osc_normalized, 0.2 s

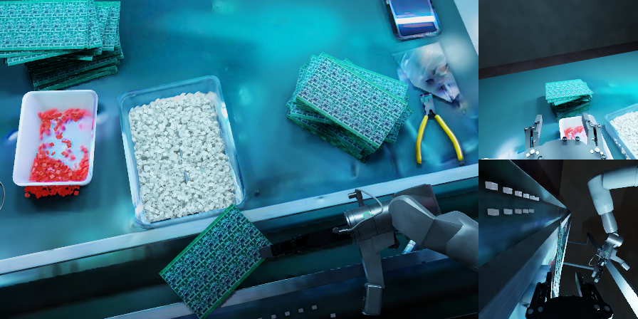R 315 -75 92, -4 98 -17, -12 17 98, 40. L 572 346 286, 94 -24 -24, -25 -97 -3, 70. Camera 162 5 982, 34 -7 -94, -19 -98 0

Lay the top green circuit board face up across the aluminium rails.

[-0.003, -0.001, -0.012, -0.003, 0.002, 0.003, -0.63, 0.000, 0.000, 0.000, 0.000, 0.000, 0.000, -1.00]
